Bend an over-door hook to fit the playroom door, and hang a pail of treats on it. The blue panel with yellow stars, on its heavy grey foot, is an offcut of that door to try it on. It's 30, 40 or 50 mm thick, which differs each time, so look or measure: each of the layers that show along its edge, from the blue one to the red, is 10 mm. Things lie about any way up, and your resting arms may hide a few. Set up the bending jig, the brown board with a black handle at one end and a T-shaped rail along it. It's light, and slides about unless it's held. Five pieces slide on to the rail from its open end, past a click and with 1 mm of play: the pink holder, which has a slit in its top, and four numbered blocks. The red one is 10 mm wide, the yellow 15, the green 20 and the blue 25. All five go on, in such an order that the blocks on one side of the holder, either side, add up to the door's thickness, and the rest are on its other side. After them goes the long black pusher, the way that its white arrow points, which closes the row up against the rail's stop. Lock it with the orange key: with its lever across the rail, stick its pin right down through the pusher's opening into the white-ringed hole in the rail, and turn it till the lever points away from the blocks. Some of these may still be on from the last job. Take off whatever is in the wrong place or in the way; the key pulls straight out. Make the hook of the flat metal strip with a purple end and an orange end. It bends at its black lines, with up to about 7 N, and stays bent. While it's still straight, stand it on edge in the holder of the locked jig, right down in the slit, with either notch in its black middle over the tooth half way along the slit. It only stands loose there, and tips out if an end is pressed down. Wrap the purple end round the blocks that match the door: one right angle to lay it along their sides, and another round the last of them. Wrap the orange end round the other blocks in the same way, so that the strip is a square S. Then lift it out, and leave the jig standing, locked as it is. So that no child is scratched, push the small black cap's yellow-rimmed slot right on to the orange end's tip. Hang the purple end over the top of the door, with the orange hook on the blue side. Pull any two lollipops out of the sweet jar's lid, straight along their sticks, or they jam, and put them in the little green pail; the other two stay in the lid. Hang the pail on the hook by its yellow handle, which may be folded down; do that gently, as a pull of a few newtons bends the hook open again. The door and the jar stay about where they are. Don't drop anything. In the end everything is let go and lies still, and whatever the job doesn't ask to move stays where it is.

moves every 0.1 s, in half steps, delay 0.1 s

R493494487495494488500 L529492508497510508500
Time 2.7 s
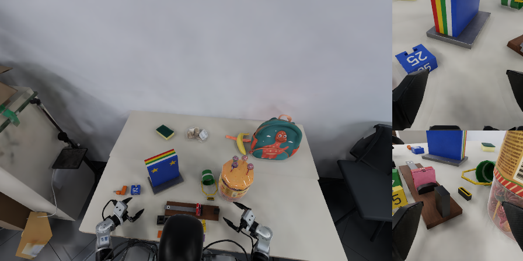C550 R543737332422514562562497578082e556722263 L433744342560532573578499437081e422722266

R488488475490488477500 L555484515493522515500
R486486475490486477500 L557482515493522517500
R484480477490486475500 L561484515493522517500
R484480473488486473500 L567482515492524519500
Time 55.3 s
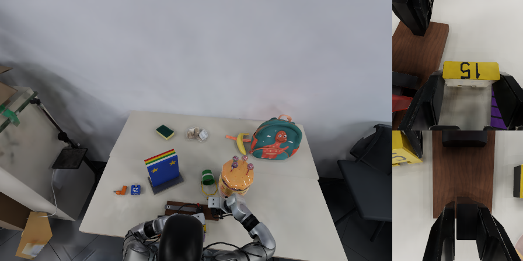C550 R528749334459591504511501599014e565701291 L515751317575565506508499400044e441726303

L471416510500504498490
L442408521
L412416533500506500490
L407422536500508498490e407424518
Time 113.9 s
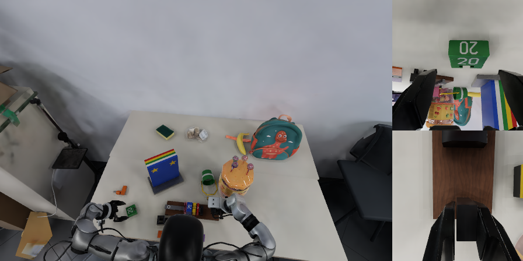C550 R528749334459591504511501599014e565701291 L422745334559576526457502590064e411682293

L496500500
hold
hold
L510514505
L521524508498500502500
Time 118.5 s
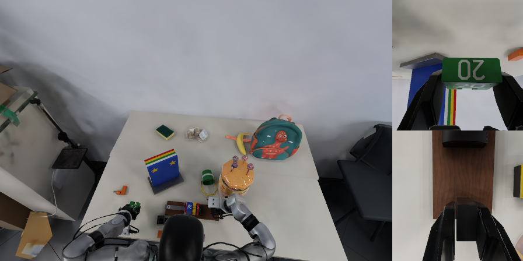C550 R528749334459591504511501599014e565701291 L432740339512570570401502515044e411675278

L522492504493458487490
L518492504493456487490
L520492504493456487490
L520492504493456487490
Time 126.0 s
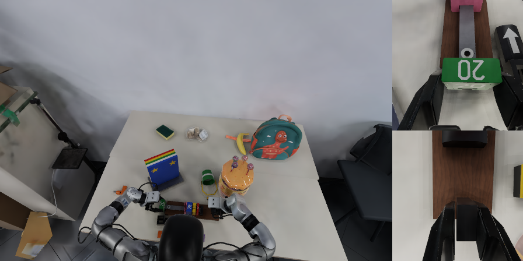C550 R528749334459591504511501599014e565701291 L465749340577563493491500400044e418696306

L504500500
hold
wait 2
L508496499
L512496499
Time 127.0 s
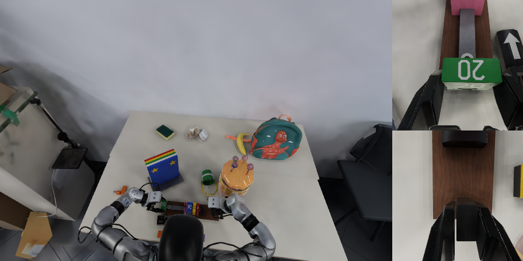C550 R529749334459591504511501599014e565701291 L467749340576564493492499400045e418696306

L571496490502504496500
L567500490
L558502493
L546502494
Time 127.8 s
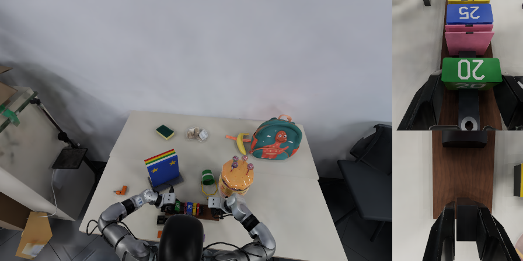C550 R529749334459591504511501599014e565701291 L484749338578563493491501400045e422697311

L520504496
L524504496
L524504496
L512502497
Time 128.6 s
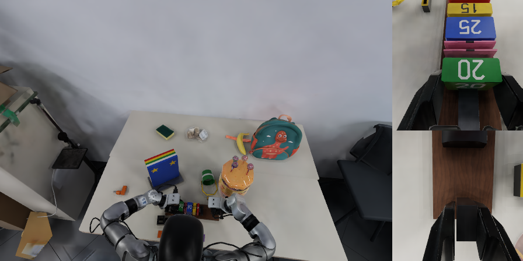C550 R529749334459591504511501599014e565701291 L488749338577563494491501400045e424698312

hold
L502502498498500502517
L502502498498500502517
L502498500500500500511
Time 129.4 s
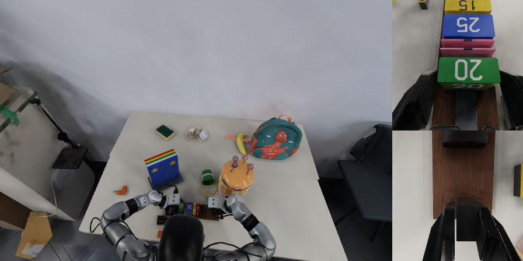C550 R529749334459591504511501599014e565701291 L488750337577564493491499400060e424698312

hold
hold
L478482504502504502500
L456464506504508504500
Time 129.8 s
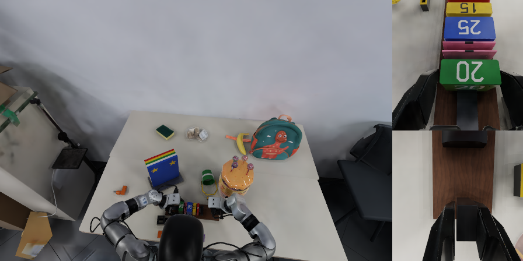C550 R529749334459591504511501599014e565701291 L488749338577564493491500400060e424697312

L456460508511520509500
L472470502513530513500
L480480504517536517500
L477484508518536519500
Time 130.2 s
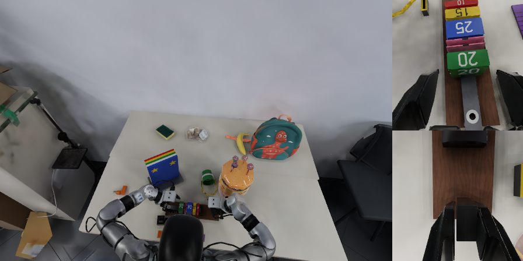C550 R529749334459591504511501599014e565701291 L482742339573568488479506402060e422692311

L479484508520536520500
L479484510520536520500
L477484510520536520500
L477484510520536520500
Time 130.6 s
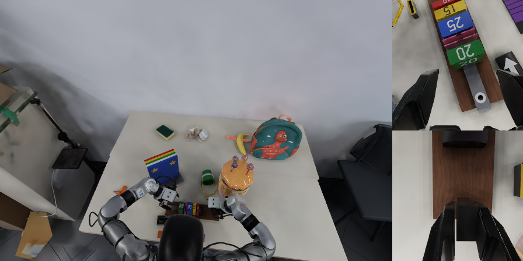C550 R529749334459591504511501599014e565701291 L479738340562576481456513411060e424689314

L475484510520536520500
L475486508520536520500
L474490504520536518500
L474494498520534518500
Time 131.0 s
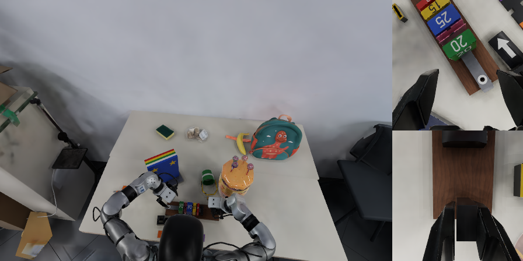C550 R529749334459591504511501599014e565701291 L476735341548585478436517425060e426687316

L475498490520534518500
L475502484520536520500
L474510474520538520500
L473516468520538520500
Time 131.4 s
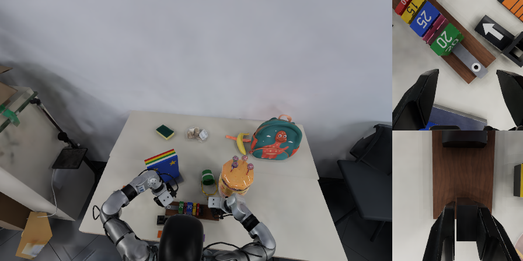C550 R529749334459591504511501599014e565701291 L472734340535591479420518442060e426685315

L471520466520536520500
L473518466520536520500
L473518464520536520500
L475518464520536520500
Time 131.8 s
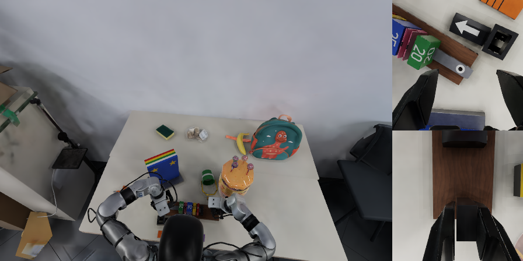C550 R529749334459591504511501599014e565701291 L468736334521597484408514463060e424683313

L482514475513524515500
L484514479511522513500
L482514481511520513500
L480514480511522513500
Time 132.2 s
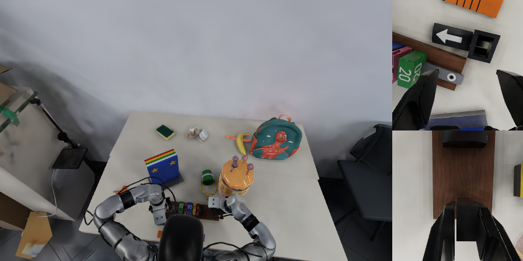C550 R529749334459591504511501599014e565701291 L466738330511599490402509480060e422682312

L487512487507514509500
L489510489505510508496
L487510487505510508500
L485512485507512509500
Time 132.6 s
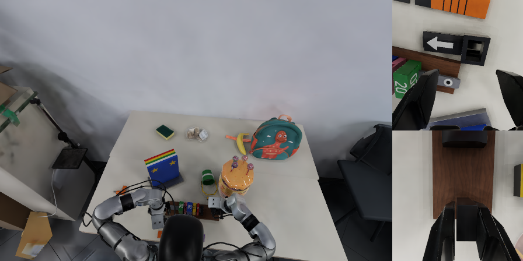C550 R529749334459591504511501599014e565701291 L464739327506600494401505490058e422682311

L485512485507512509500e498490496
L485514483507512509500e498490496
L487512487503508508500
L489512491500504506500
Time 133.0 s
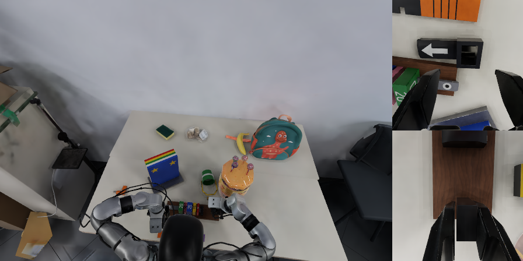C550 R529749334459591504511501599014e565701291 L463739325502600499400502499057e421681310

L494508497
L494506499
L494506499
L494506499
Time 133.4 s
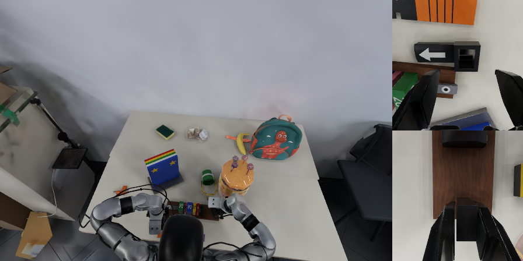C550 R529749334459591504511501599014e565701291 L462740324501600499400501500057e421681310

L496504498
hold
hold
hold
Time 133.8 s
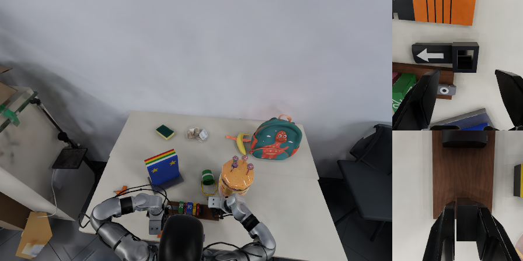C550 R529749334459591504511501599014e565701291 L462740324500600499400500500057e421681310

L500518500
L500532500
L500536502
L500522506
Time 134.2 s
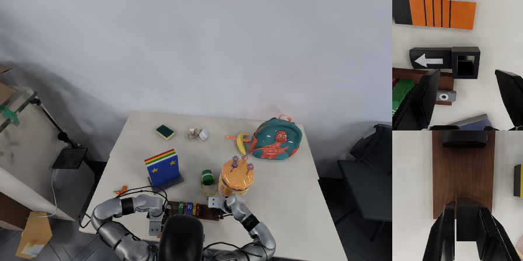C550 R529749334459591504511501599014e565701291 L462743324500600498400500500057e421682311

L500518506
L502518504
L502520502
L502518502
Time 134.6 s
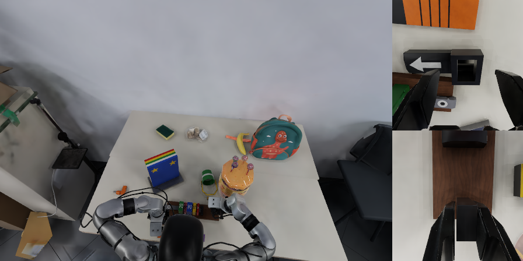C550 R529749334459591504511501599014e565701291 L462747324500600499400500500057e422684311

L500518502
L500518502
L500516502
L500510502
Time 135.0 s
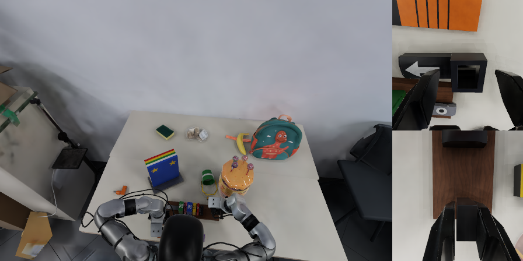C550 R529749334459591504511501599014e565701291 L462750324500600499400500500057e422685312

L500504502
hold
hold
L500502500500498500460
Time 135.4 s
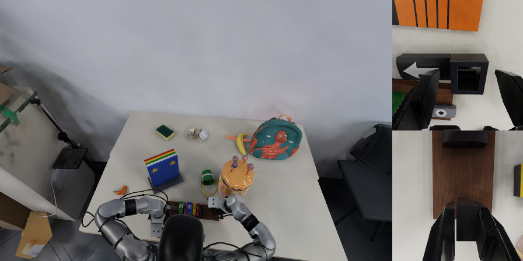C550 R529749334459591504511501599014e565701291 L462751324500600499400500500057e422686312

L500502500500498500460
L500500500500498500460
L498500498498500500467
L498500498500500500467
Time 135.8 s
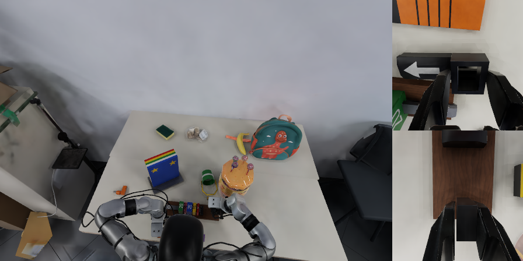C550 R529749334459591504511501599014e565701291 L463751325501600499400501499033e422686312

L498500498500500500467
L498500500
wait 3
L500476500
L498452502
L480438520500504500490
L463438537500510496490
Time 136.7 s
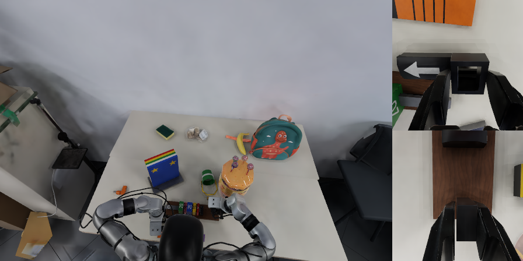C550 R529749334459591504511501599014e565701291 L461747326499600500400499498033e421684311

L446460551500510498490
L442478555500512496490
L456490548500510496490
L460502545504508498490
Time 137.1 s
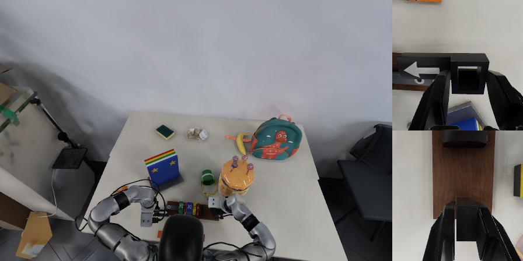C550 R529749334459591504511501599014e565701291 L451741333499600498400499503033e420680309

L469512537504508498490
L475516534504506498490
L478512530504504498490
L484508525
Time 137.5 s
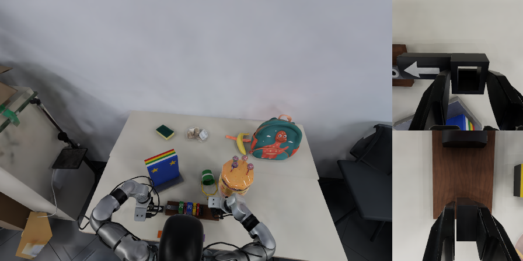C550 R529749334459591504511501599014e565701291 L445744338499600499400499507033e421682310

L488506521502504498490
L497500516
L503502514
L509504513
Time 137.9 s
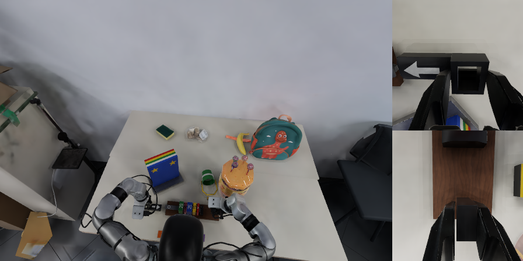C550 R529749334459591504511501599014e565701291 L442746341499600498400499509033e422683311

L513506515
L513506517
L511504515
L509500513
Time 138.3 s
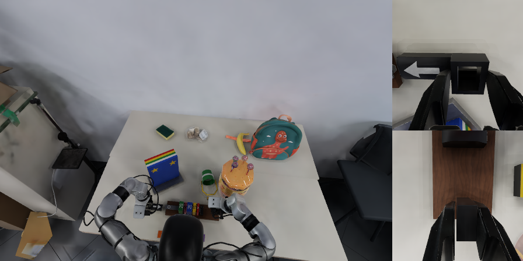C550 R529749334459591504511501599014e565701291 L443748342499600498400499510033e423684312

L507496509
L507494509
L507494507
L507494507
L506494505
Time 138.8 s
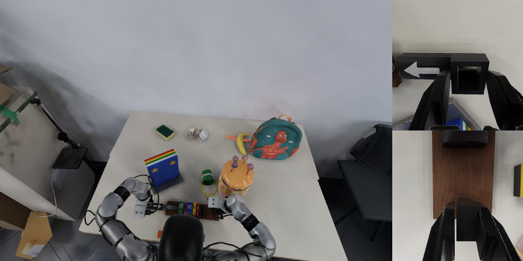C550 R529749334459591504511501599014e565701291 L444748342500600499400500509033e423685313

L504494506
L504496504
L504498502
hold
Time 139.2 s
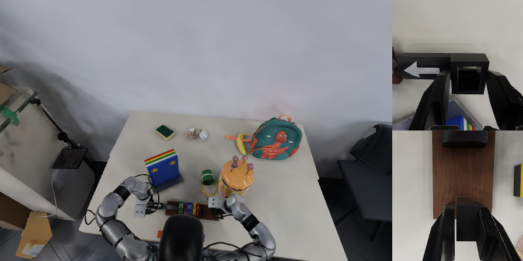C550 R529749334459591504511501599014e565701291 L444748343500600499400500509033e423685313

hold
hold
hold
hold
